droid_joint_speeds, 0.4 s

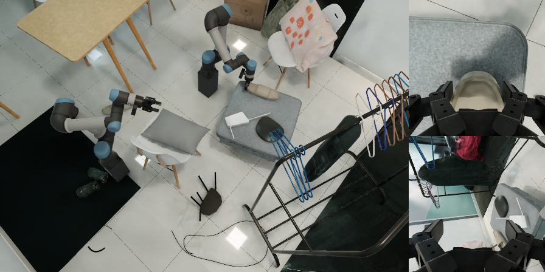R joints -140 -114 103 -150 -95 92, 291 -207 940, 77 54 -33, -27 -19 -94, 85. L joints -194 -93 128 235 -90 -214, 421 635 423, 0 0 -100, -34 94 0, 67. Camera 1166 -756 2529, -30 33 -90, 75 67 0

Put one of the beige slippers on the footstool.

[0.00, 0.00, 0.00, 0.00, 0.00, 0.00, 0.00, 0.00, 0.05, 0.04, -0.09, 0.00, 0.00, 0.67]
